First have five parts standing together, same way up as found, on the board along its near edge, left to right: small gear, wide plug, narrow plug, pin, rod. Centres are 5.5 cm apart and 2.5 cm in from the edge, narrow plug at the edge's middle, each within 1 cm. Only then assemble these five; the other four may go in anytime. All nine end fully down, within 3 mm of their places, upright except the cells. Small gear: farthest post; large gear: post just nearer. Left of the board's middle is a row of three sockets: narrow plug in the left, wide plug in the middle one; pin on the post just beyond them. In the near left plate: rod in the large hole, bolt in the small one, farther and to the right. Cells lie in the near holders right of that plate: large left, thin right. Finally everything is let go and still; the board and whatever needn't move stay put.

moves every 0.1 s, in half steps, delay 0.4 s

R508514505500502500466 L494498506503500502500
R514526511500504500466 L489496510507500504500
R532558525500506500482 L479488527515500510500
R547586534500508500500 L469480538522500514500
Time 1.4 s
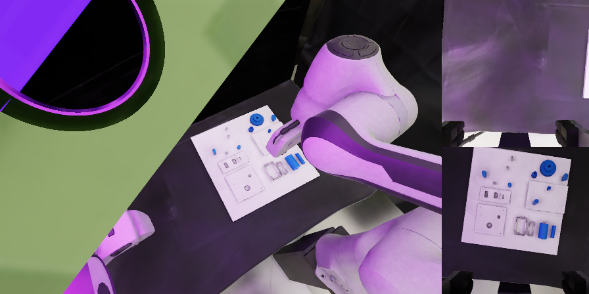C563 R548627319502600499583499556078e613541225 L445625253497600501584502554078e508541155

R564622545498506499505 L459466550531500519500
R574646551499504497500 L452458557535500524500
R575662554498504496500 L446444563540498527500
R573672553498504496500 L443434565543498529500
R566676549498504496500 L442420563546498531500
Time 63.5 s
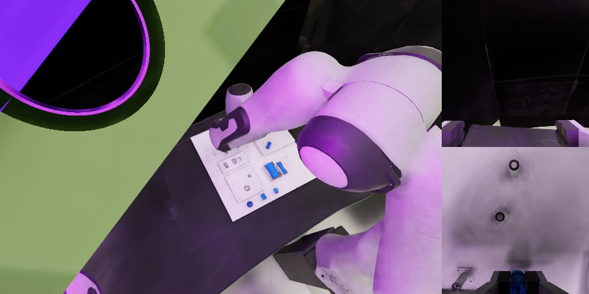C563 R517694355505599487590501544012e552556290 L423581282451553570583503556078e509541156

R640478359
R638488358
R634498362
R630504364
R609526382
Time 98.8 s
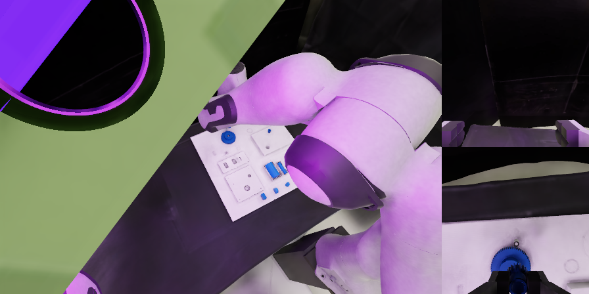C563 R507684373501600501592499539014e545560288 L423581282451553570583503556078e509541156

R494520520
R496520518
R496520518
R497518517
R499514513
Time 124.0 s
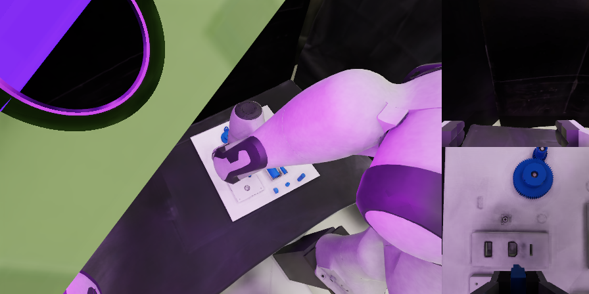C563 R514686338500600502589499545012e554547274 L423581282451553570583503556078e509541156

R490502496
R490496496
R490492496
R492492495
R494492494
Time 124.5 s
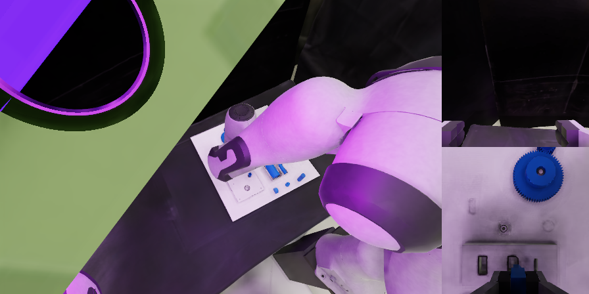C563 R513692339502600501590498545012e549552277 L423581282451553570583503556078e509541156

R497494493
R499494494
R499494494
R499494497
R499494497
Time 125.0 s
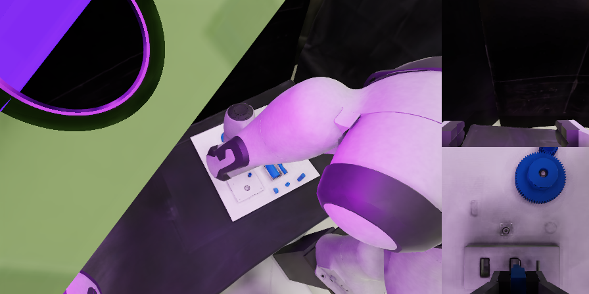C563 R512691339501600500590499544012e548552277 L423581282451553570583503556078e509541156

R499494497
R501496498
hold
hold
R504500498
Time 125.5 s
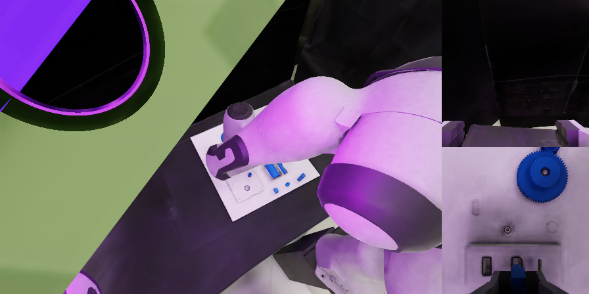C563 R512691339501600500590499544012e548552277 L423581282451553570583503556078e509541156

R504500498
R504500498
R504500498
R504500498
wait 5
R500510500
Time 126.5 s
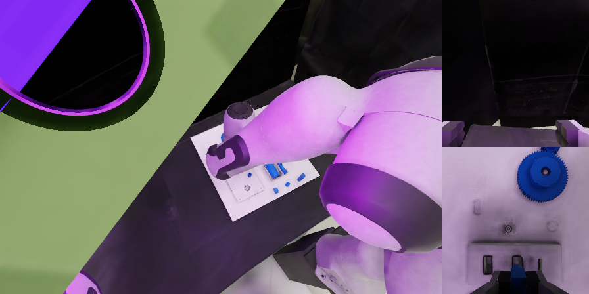C563 R512691338501600499590500544012e549551277 L423581282451553570583503556078e509541156

R500520500
R500526500
R499532502
R498534503
R497536508
R498532511
R497528512
R497526512
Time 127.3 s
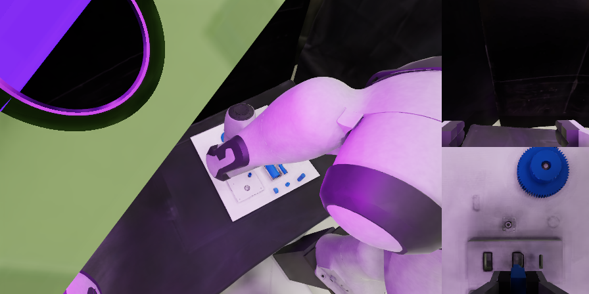C563 R513692337501600498590500544012e548552276 L423581282451553570583503556078e509541156

R496524514
R494524513
R494524513
R494524513
R493522515
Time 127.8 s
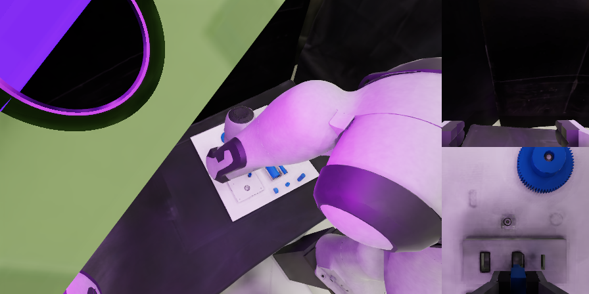C563 R513694336501600498590500544012e547553277 L423581282451553570583503556078e509541156

R493522515
R493520515
R493520515
R493518515
R493514512
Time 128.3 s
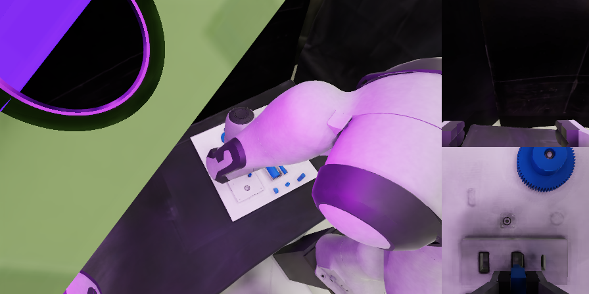C563 R513694336501600498590500544012e547553278 L423581282451553570583503556078e509541156

R495508508
R498508503
R500508500
hold
R498496499
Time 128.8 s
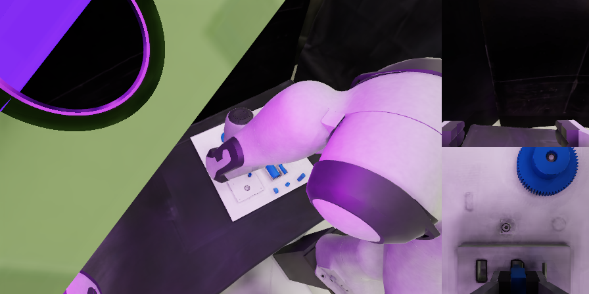C563 R512696338500600499590500544011e546555279 L423581282451553570583503556078e509541156

R498490499
R500490500
R501490498
R501490498
R501490498
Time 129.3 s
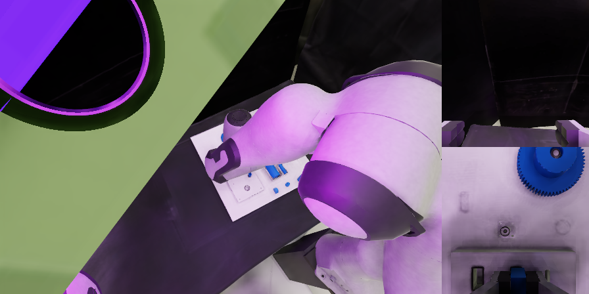C563 R512698338501600500590499544012e545555279 L423581282451553570583503556078e509541156

R501490498
R501480498500500500514
R501468498500500500513
R505436496500500500512
R511408486
R551406449493500496500
R589412414490500494500
R625440383485502493517
R644464364484502492517
R648486357484502492509
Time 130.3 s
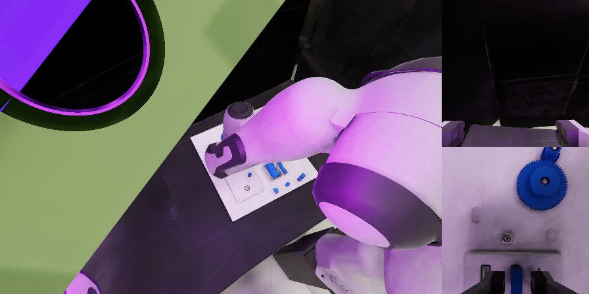C563 R512688341500600501589500545022e552550276 L423581282451553570583503556078e509541156

R644498357483502494500
R626512371486504496500
R607520385489504498500
R574534416493502500500
R549546444
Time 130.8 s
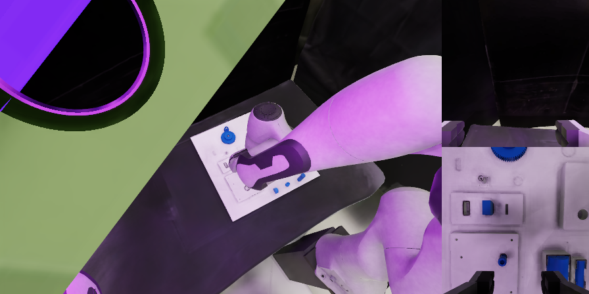C563 R535681323506600494589498545040e571539270 L423581282451553570583503556078e509541156

R529550469
R518552483501498494500
R514548492505494489500
R514544497503494488500
R512534503502494489500
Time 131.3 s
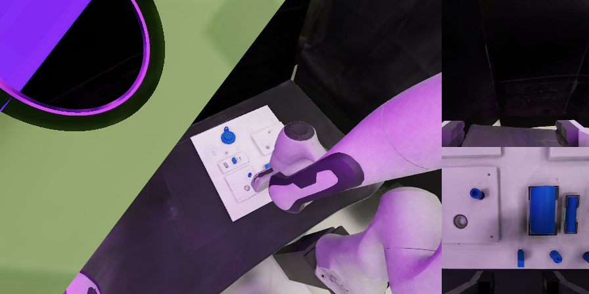C563 R548684309501599487591504542040e581536269 L423581282451553570583503556078e509541156

R512526507501496491500
R512520507501498491500
R510516506500498493500
R510514504500498493500
R510514504500498493500
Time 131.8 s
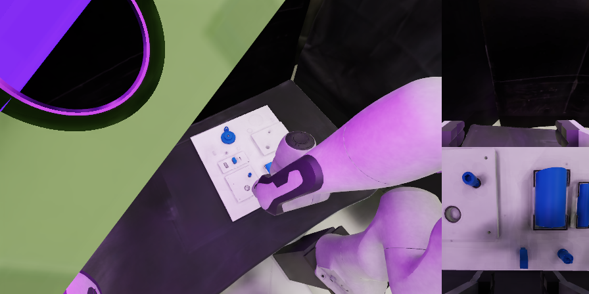C563 R549689307503599489590502543040e572538269 L423581282451553570583503556078e509541156

R508514503500498493500
R506510501
R503506502
hold
hold
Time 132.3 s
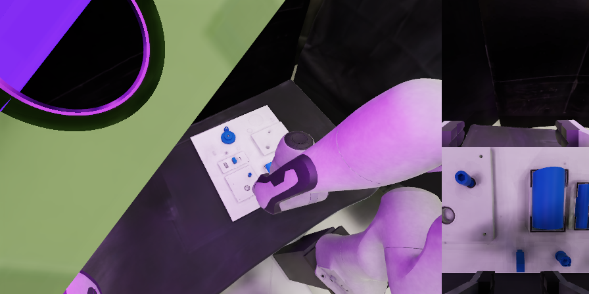C563 R550690308505599489590501543040e569539269 L423581282451553570583503556078e509541156

hold
R497498498
R498498496
R498498496
R499498497
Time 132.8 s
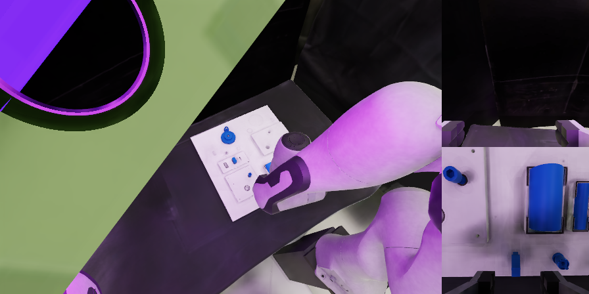C563 R550692308507599489590499544040e566540270 L423581282451553570583503556078e509541156

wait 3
R499508497
R500520496
R501530498
R504538505
R508538510
R507534511
R506526513
R504518512
R503512511
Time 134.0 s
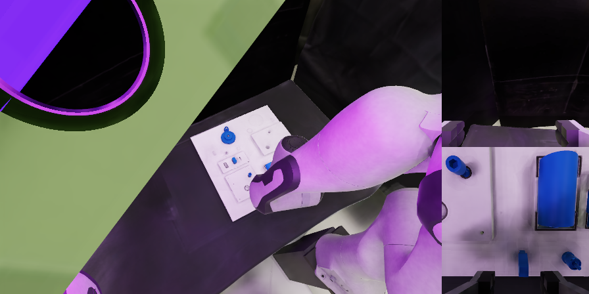C563 R550694306505599488590501544040e564542271 L423581282451553570583503556078e509541156

R503510511
R504508509
R502506508
R503506507
R501504503
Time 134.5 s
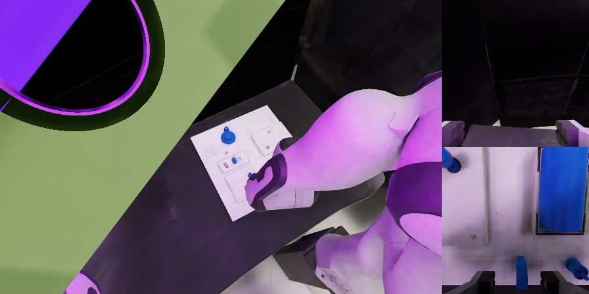C563 R550697307506599488590500544040e559544273 L423581282451553570583503556078e509541156

hold
hold
hold
hold
hold
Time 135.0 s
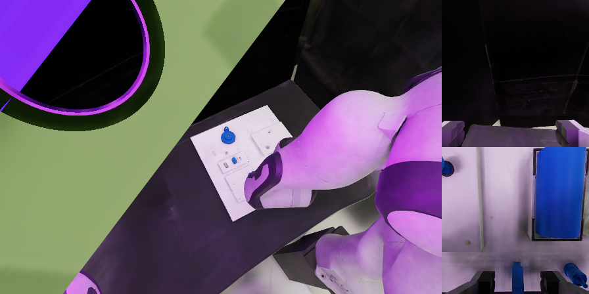C563 R550698308507599489590499544040e558545274 L423581282451553570583503556078e509541156

R500498500500500500466
R500498500500500500466
R500498500500500500481
hold
hold
hold
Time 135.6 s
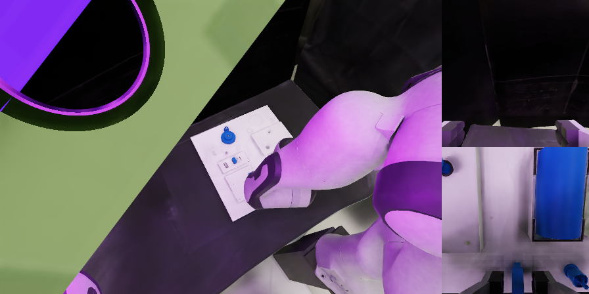C563 R550698308507599489590499544008e558545274 L423581282451553570583503556078e509541156

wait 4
R500480500
R500462500
R473438509
R444420510
R400428525495504504500
R367444539494504506500
R349470561495504504500
